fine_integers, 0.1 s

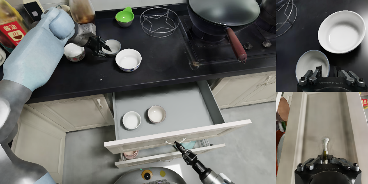R 256 -167 -196, 85 50 -15, 17 0 99, 11. L 702 115 44, 28 -47 -84, -91 16 -39, 32. Camera 139 51 625, 48 -7 -87, -14 -99 0
25626,-16748,-19556,10756,16978,15386,1142,70200,11481,4381,18013,-23347,8651,3178

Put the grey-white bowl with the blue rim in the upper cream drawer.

25640,-16748,-19555,10757,16973,15384,0,70294,11434,3972,18036,-23395,8598,3214
